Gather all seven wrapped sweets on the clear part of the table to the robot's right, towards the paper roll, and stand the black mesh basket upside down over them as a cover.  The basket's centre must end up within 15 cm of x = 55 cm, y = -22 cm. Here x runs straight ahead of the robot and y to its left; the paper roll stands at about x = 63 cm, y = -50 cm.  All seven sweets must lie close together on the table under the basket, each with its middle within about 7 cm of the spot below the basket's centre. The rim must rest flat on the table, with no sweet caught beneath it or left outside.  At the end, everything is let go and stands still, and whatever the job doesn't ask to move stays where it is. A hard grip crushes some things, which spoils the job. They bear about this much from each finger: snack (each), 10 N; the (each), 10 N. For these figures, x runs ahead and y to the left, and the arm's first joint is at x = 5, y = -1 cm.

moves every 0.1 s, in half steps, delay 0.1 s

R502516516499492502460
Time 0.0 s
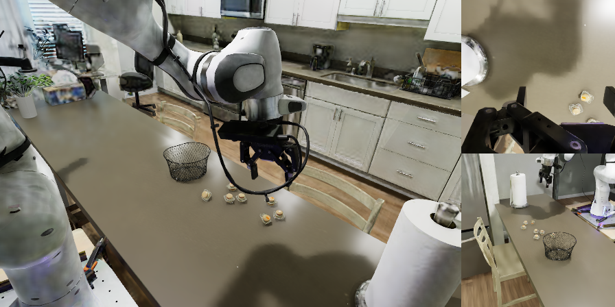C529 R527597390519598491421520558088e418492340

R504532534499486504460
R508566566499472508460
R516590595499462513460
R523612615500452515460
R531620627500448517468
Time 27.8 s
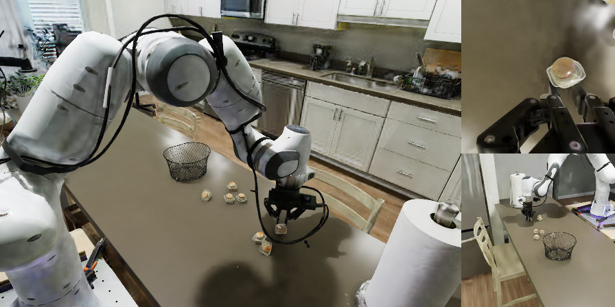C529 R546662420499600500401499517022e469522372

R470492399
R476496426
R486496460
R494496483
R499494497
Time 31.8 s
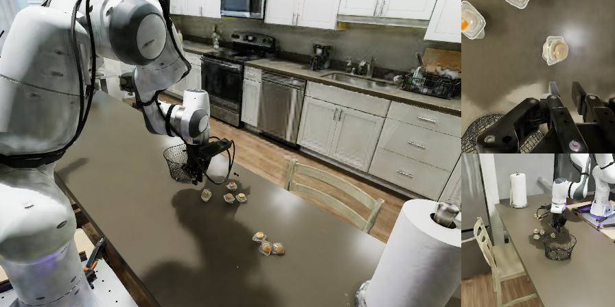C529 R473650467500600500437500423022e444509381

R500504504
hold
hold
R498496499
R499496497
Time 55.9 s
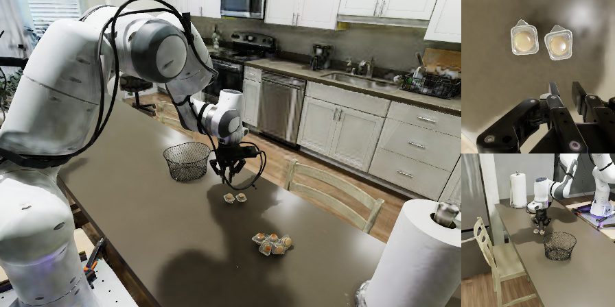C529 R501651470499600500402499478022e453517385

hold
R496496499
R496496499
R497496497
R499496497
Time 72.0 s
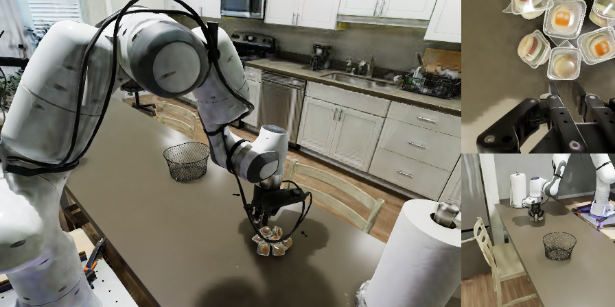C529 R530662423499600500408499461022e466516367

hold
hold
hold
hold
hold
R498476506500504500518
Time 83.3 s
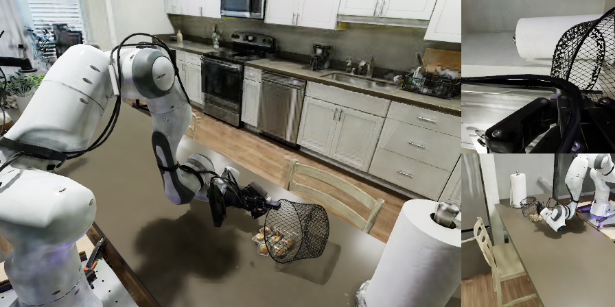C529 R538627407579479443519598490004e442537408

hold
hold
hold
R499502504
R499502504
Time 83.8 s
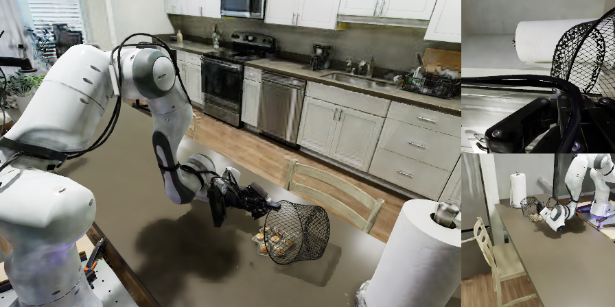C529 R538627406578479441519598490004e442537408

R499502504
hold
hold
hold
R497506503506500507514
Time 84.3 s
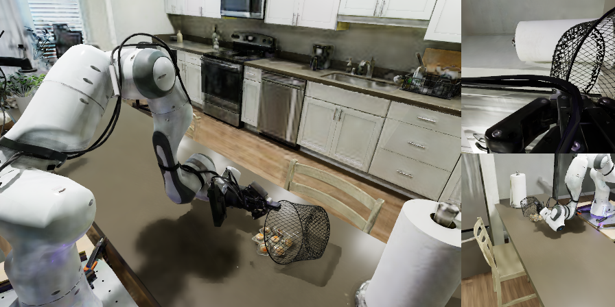C529 R538627406578479441519598490004e442536408

R494508504510500513506
R488510508515500521506
R488498508516500526500
R484492508517500528507
R478490506518498529507
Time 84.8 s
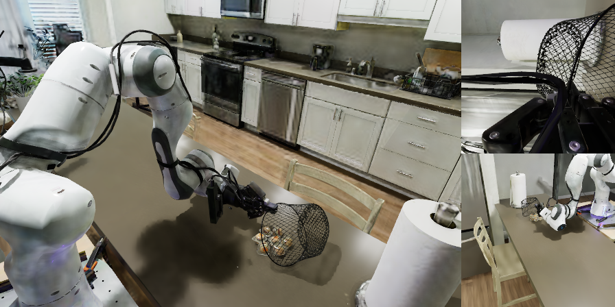C529 R537631410579492440507600497011e443533405

R473498504518498529516
R471498501518498529510
R473500498517498528513
R479502494519498527500
R483506489518498525521
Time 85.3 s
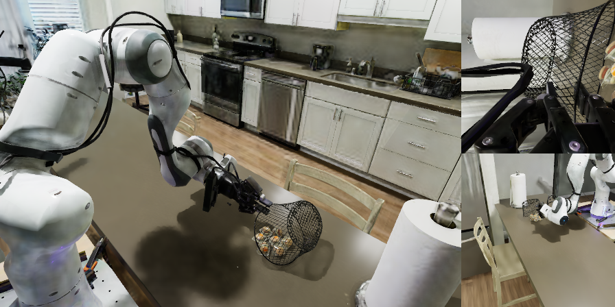C529 R533635413579513440489599508030e442525400

R487510484516500524517
R493512480514500519536
R499514476511500515526
R496518479506498511539
R490524483503498508533
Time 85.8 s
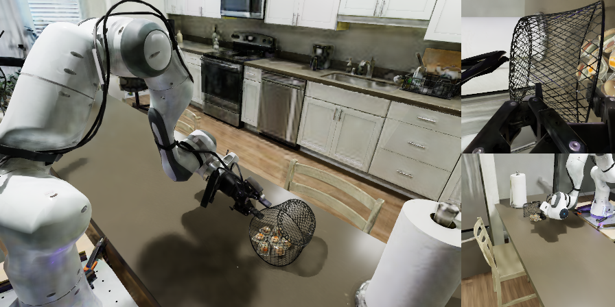C529 R532640414576530443476595518060e444520395

R488514487501498503524
R492504488500500500514
R496498488
R500496485
R502496486
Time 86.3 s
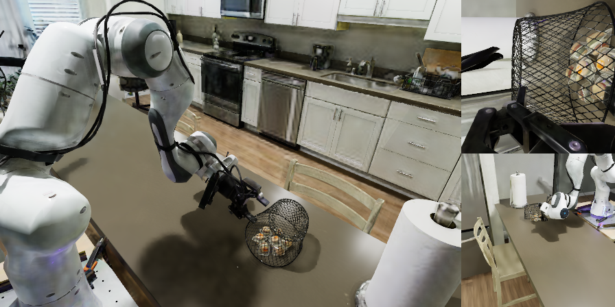C529 R530643414575534444473594520088e444520395

R502496486
R502496486
R501494487
R502494490
R501494496
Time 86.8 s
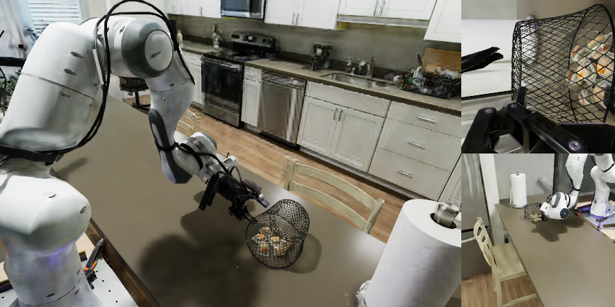C529 R530643412575533443473594519088e444520395

R499494502
R499494504
R499494504
R499494502
R500496500
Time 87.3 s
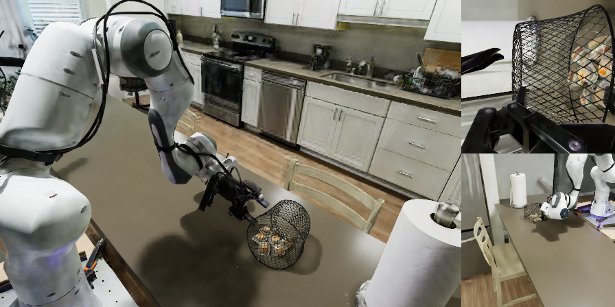C529 R530643412575533443474594520088e444520395

R502496501
hold
hold
hold
hold
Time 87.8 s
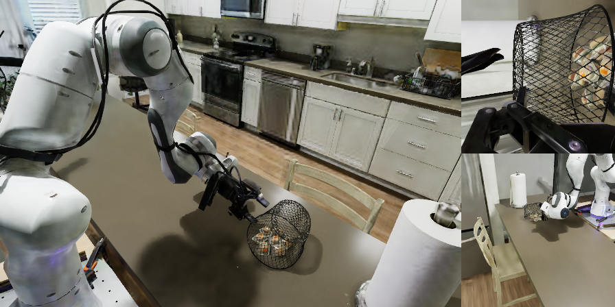C529 R530642412576533443474595520088e444520395

hold
R497512503
R493522506501498503500
R487532510502498505500
R484540513504500506500
R483540515507500509500
R482540517508502512500
R481530516512502518500
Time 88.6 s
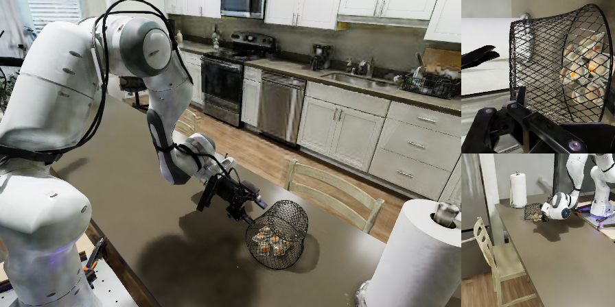C529 R529645414576536446470593521088e444520395

R477522514516504524500
R467502519513506520500
R455480525508506516500
R441454534504504510500
R430440541501502509500
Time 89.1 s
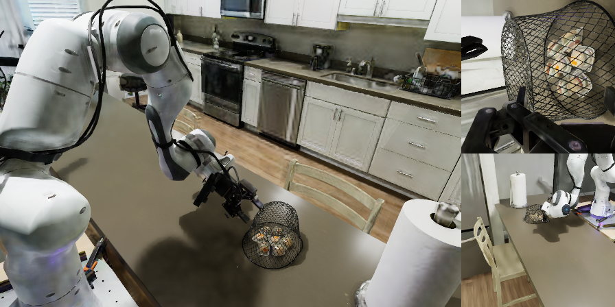C529 R524646419572547449463588529088e442516392

R431420537498502506500
R434408529494504504500
R447416519494504504500
R456430512494504504500
R471456501494504504500
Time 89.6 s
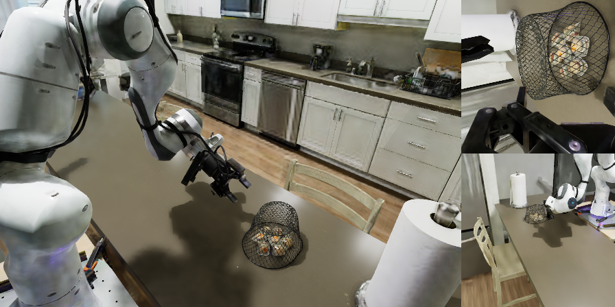C529 R515633427572548450462587530088e437510387

R481478494494504504500
R487494490494504504500
R487500488494504504500
R489500491494504504500
R490498494494504504500
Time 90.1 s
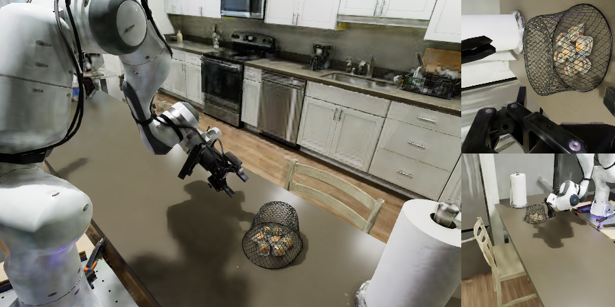C529 R513629427572548450462587530088e435508385

R491498496497504503500
R496498500
hold
R503498503
R503498503
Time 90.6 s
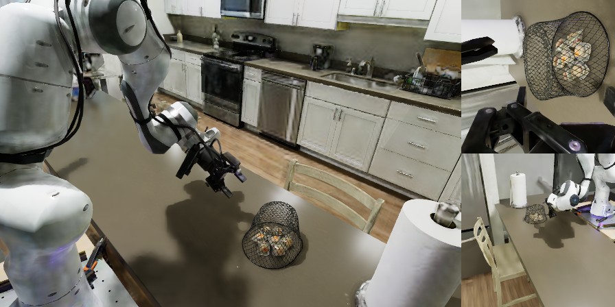C529 R511629426570548448461587528088e434508385

R503500503
R503500503
hold
hold
hold
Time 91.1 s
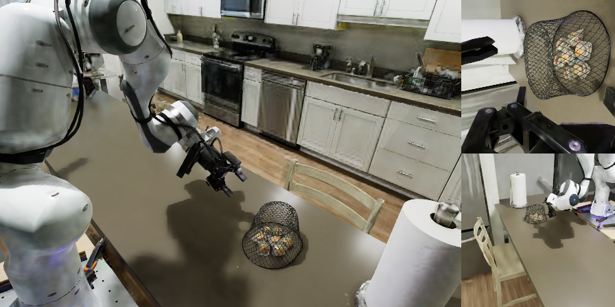C529 R511629426570549448461587529088e434508385

hold
hold
hold
hold
hold
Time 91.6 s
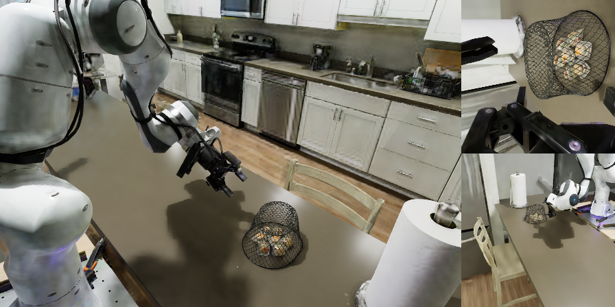C529 R511629426570549448461587529088e435508385

hold
hold
hold
hold
hold
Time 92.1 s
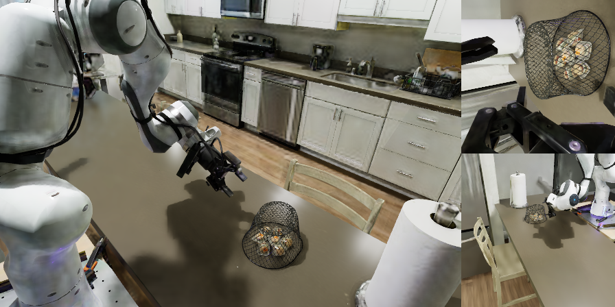C529 R511629426570549448461587529088e435508385

done
